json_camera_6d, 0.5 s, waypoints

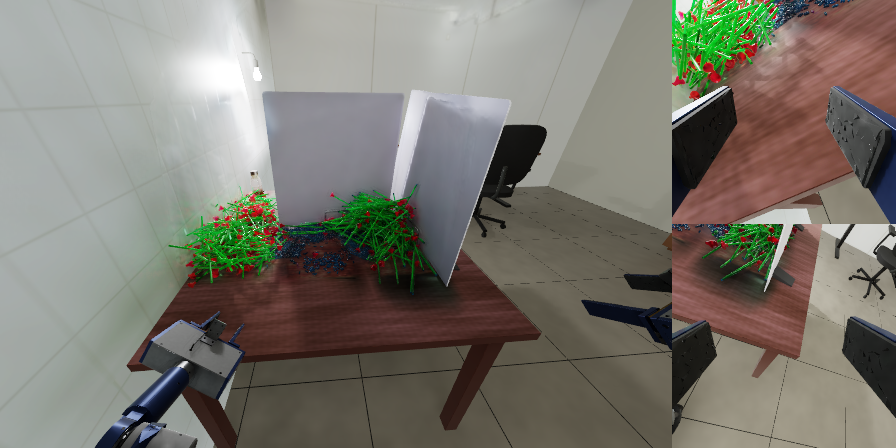R 470 119 382, -5 16 99, 90 -43 11, 86. L -273 253 573, -3 -4 100, 88 47 4, 60. Base. Camera 596, -1 -87 -49
{"right": {"position": [0.470, 0.119, 0.382], "rotation": [-0.443, -0.888, 0.125, 0.895, -0.430, 0.113], "gripper": 0.086}, "left": {"position": [-0.273, 0.253, 0.573], "rotation": [0.472, -0.882, -0.018, 0.881, 0.471, 0.044], "gripper": 0.060}, "base": [0.000, 0.000, 0.000]}

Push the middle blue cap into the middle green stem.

{"right": {"position": [0.470, 0.119, 0.382], "rotation": [-0.442, -0.888, 0.125, 0.896, -0.430, 0.114], "gripper": 0.086}, "left": {"position": [-0.194, 0.168, 0.556], "rotation": [0.819, -0.573, 0.026, 0.553, 0.777, -0.301], "gripper": 0.060}, "base": [0.000, 0.000, 0.000]}
